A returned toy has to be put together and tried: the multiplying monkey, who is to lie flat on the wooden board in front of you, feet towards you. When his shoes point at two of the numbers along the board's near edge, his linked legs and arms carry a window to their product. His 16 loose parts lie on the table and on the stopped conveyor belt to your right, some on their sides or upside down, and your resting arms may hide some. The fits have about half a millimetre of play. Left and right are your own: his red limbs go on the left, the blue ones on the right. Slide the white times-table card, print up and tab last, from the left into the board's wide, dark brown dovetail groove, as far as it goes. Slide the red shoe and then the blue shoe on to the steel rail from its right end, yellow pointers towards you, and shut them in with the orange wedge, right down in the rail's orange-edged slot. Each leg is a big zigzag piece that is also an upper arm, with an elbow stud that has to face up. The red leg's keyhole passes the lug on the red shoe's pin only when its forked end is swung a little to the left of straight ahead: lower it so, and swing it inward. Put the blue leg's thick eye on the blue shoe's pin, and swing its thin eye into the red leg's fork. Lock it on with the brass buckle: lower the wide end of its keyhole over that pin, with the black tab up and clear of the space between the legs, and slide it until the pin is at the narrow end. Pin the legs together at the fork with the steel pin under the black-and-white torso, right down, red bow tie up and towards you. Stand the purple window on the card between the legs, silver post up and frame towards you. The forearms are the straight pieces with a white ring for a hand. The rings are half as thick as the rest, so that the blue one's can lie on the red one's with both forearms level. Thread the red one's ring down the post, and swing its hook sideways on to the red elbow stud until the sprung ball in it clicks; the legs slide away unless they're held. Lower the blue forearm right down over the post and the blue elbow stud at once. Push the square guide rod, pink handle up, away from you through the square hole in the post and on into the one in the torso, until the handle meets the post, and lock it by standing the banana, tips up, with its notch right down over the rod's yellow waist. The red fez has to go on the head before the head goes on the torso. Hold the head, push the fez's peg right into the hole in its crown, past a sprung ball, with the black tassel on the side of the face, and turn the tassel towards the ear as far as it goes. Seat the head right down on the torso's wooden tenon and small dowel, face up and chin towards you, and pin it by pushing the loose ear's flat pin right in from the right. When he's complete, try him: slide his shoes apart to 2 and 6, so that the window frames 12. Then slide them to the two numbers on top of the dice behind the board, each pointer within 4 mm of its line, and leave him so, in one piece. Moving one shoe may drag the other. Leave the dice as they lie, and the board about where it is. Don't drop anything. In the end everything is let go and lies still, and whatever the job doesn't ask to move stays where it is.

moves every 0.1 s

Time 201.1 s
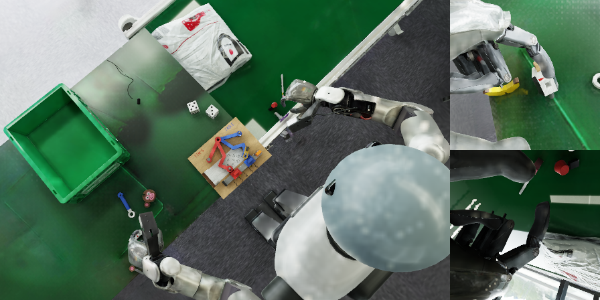C580 R560780341482598499417485553027e653741317 L426782223513591540599484504062e504754176

R527495520499513502518 L490504496502488494505e504502533
R524496517499511502509 L491503497502489495500e504501535
R524497517499511502518 L492502501504489495505
R527496520498514503517 L490504497503488494500
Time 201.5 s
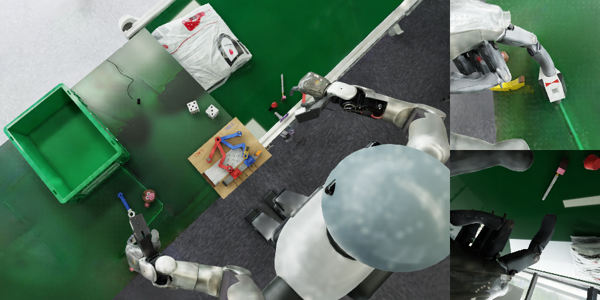C580 R570778349478597501428483568050e661738314 L422784221513589544595476520065e504754186

R524497517499512502509e514497488 L491503497502490495500
R512499507500505501500e506501491 L490503497502488495506e497495533
R502500500 L488505495502485493506e494491543
R500499500 L488504498504484492508
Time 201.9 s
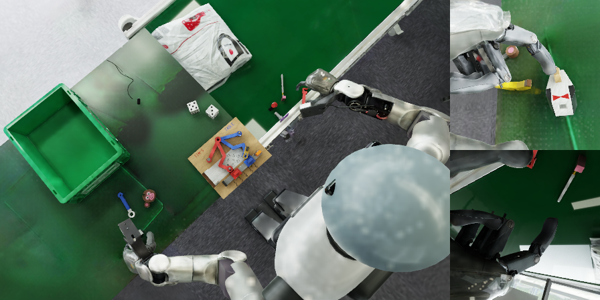C580 R575778352477597502434483573053e664738311 L418786218512587547587468537070e502752198

R500498501 L486503498504484493507
R499498501 L491502500503490496505
R499498501 L493501501503492496507
R499498501 L492504497502490495507e488486524
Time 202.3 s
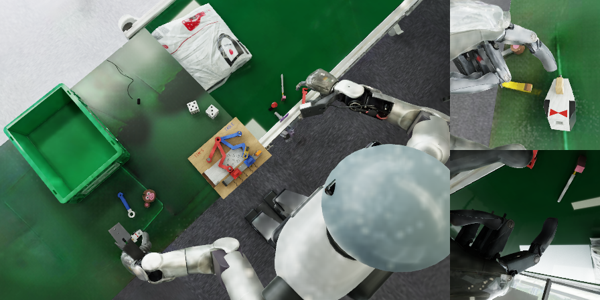C580 R575778352477597502434483573053e664738311 L414788215510585551577460550076e498748208

R499498501 L491502499502490495505
L495499503502494498500
L496500501501496498507
L496502499501495497506e491489514
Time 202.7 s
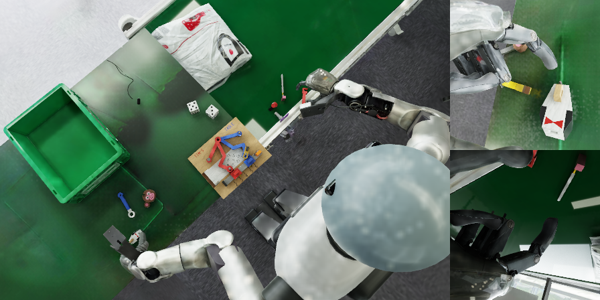C580 R575778352476597502434482573053e664738311 L412789214509584553570456557080e494744213

L494500500502494498500e490489514
L495500502502494498500
L495501500501495497500
L495501499501495497500
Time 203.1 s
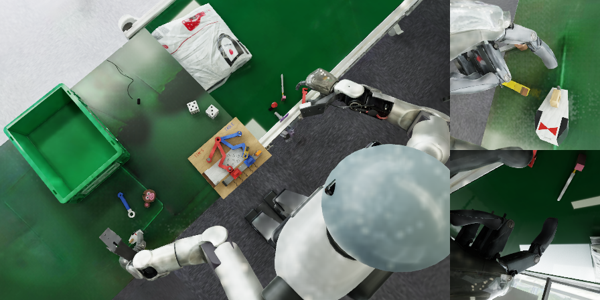C580 R575778352476597502434482573053e664738311 L410790214508583555563453561080e491741216

L496500499501497499500
hold
hold
hold
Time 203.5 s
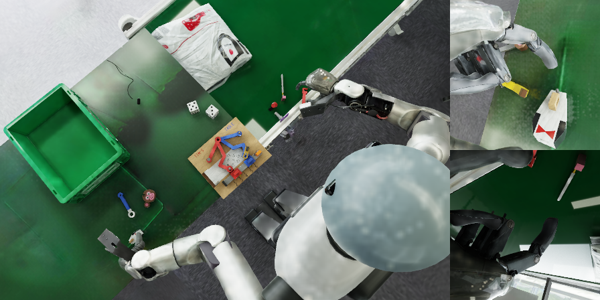C580 R575778352476597502434482573053e664738311 L409790214508583556562452562080e490740217

L500511504501501501490
L500523507501501501490
L502518504
L502512503
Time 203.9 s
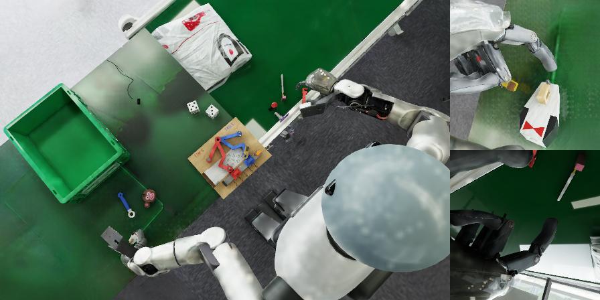C580 R575778352476597502434482573053e664738311 L409796216507582557563452561076e490741215

L500513505
L502510504500501499460
L501503500500501499460
L500500499499500500460
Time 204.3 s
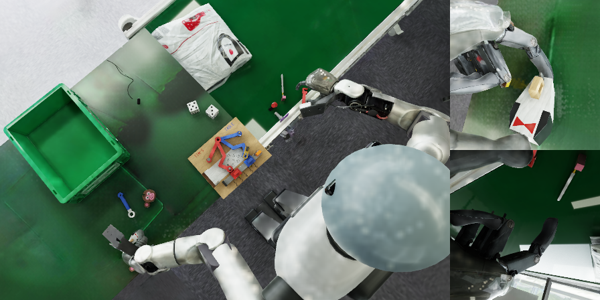C580 R575778352476597502434482573053e664738311 L409799217508582557563452561055e490741215

L501501500499500500460
L501501500500500500460
L501492500
L501483500
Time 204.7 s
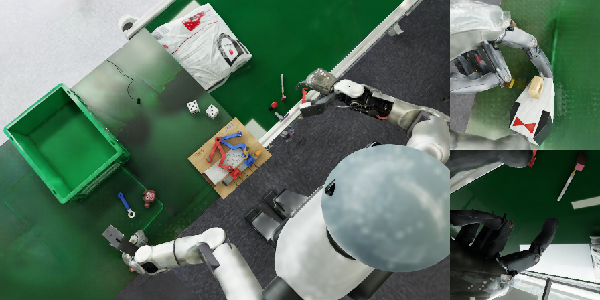C580 R575778352476597502434482573053e664738311 L410797217509582556563452561055e490741215

L499478501
L499477502
L499486502
L498495502
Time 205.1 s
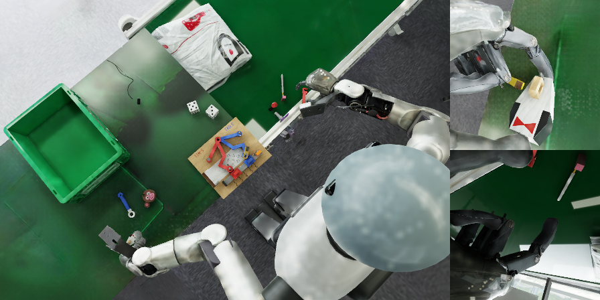C580 R575778352476597502434482573053e664738311 L410790217508582557563452561055e491740218

hold
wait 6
L493488518500506505490
L485476536499512510490
L487475540500513510490
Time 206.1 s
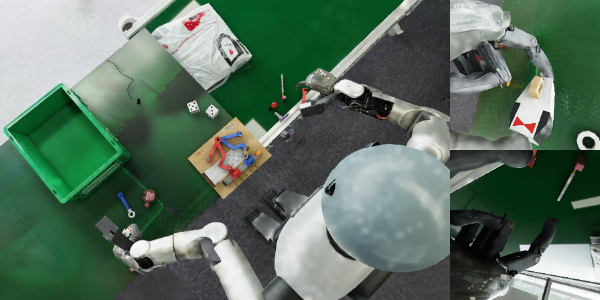C580 R575778352476597502434482573054e664738311 L406784226506583555573458554055e490739219

L492480534500510508490
L494483531500509508490
L496489521501506505490
L500491521500506504490
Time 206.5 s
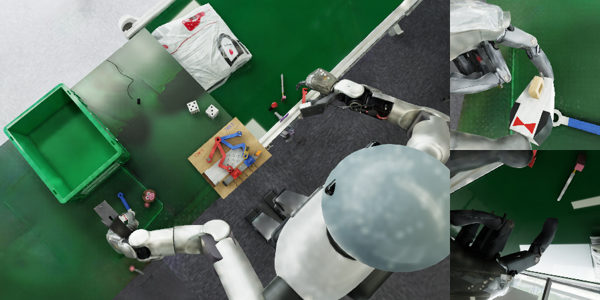C580 R575778352476597502434482573054e664738311 L403778236504584555582466546055e490737221

L501487528500509505490
L501484535500510506490
L500491520500506504490e501503497
L503491521501507504490e502504495
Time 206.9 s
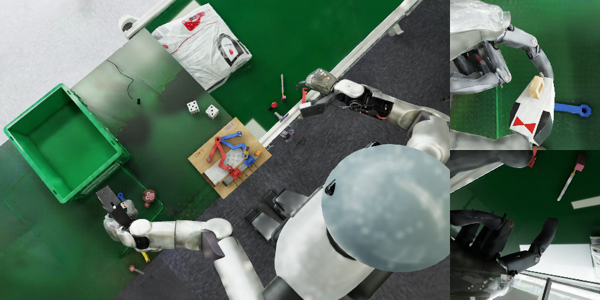C580 R575778352476597502434482573054e664738311 L403772247505584555589472536055e491737222

L504491524499509505490
L505488533500510506490
L504493521500506504490
L507493521500506503490
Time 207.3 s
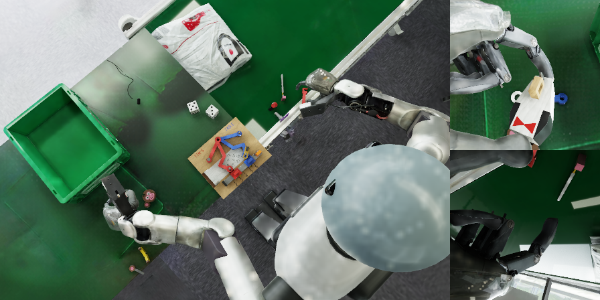C580 R575778352476597502434482573054e664738311 L405768257505584554594478526055e492737223

L510491528500509504490
L513490535500511505490e502503498
L508494521500506503490e500505494
L510498517499506503490
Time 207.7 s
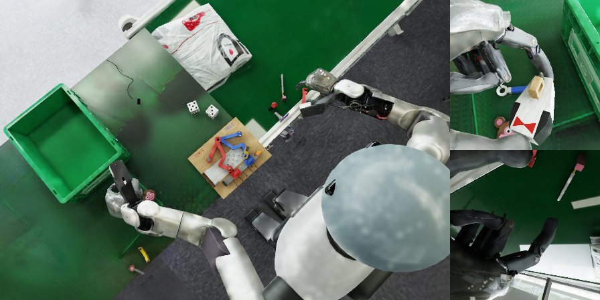C580 R575778352476597502434482573054e664738311 L409765268506585553598484515055e493737223

L514496524499509504490
L518494532500511504490
L511498519500507502490
L513497519500507503490
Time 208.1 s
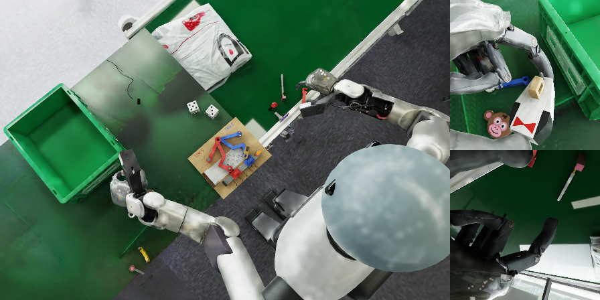C580 R575778352476597502434482573054e664738311 L414763277508585552599489503055e494737224

L518496525500509504490
L523497530500511503490e502503497
L514500518499506502490e499504494
L514503513498506503490
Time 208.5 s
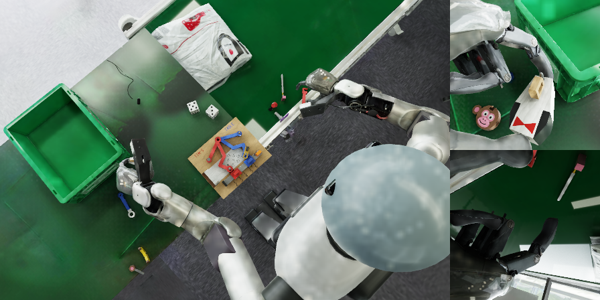C580 R575778352476597502434482573054e664738311 L421761287509586551599494491055e495738223

L522503520499509503490
L528502526499511502490
L518502516499507501490
L518502514499506501490
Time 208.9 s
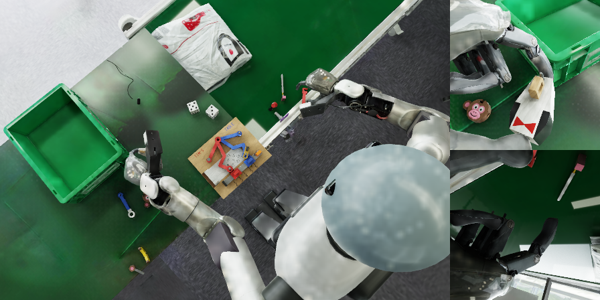C580 R575778352476597502434482573054e664738311 L429761295512587548598497480055e497738224

L524503519499509502490e503504497
L531505524499511502490e503504496
L518505511499506502490
L519506510499506501490
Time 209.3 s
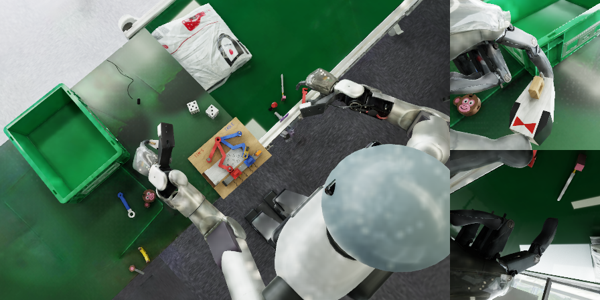C580 R575778352476597502434482573054e664738311 L438762302515588545595500469055e498739223

L527506515499509502490
L533508519498511502490
L520506511499506501490
L521507509499506500490
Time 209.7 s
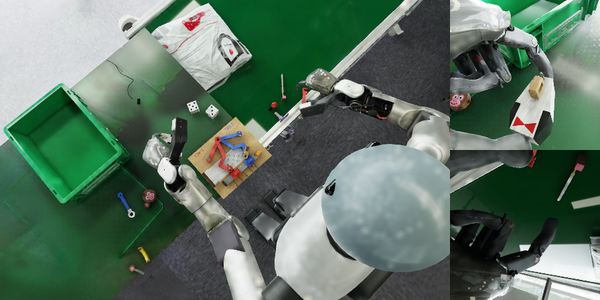C580 R575778352476597502434482573054e664738311 L447764307517589542591502458055e500739224

L529509511498508501490e501504495
L536512513498510501490e502505494
L519509505498506501490
L520509505498506501490
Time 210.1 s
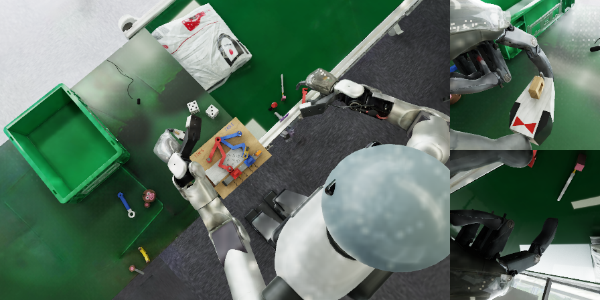C580 R575778352476597502434482573054e664738311 L458768311520590538586502449055e501740223

L529511508498509501490
L536514510498510501490
L522509506498506500490
L522509504498506500490e498503496
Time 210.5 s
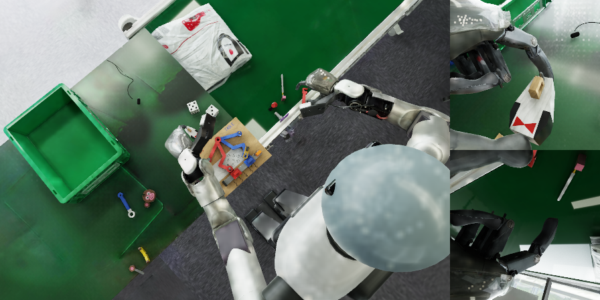C580 R575778352476597502434482573054e664738311 L469772314523591533580502440055e503741223

L529512503498508501490e498504494
L533517502497509502490
L520512501498506500490
L520510501498505500490
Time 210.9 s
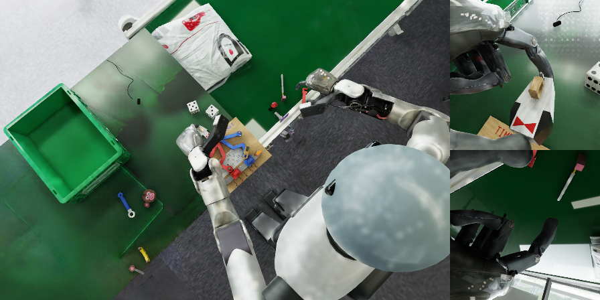C580 R575778352476597502434482573054e664738311 L478776315524593528573501432055e503742221

L522511500498506500490
L524513500498506500490e500502497
L518511499498505500490e497501497
L513509499498504501490
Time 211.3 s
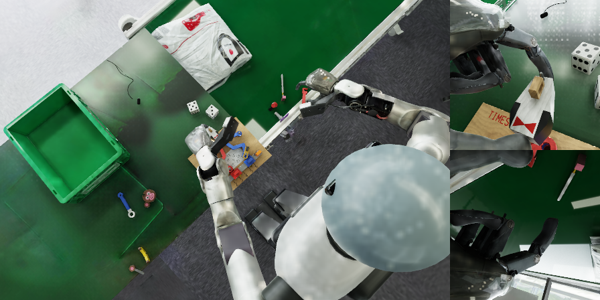C580 R575778352476597502434482573054e664738311 L486781315526594524568500427055e504742221

L509505500
L506506500
L504508500
L503508500e494499499
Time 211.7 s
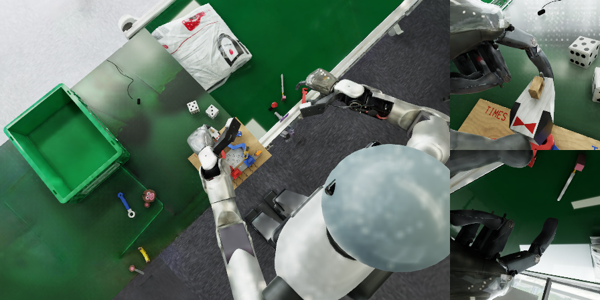C580 R575778352476597502434482573054e664738311 L488783315526594523567500426055e504742221

L503506500e492499499
L499506499499501501490
L500506500
L501505500
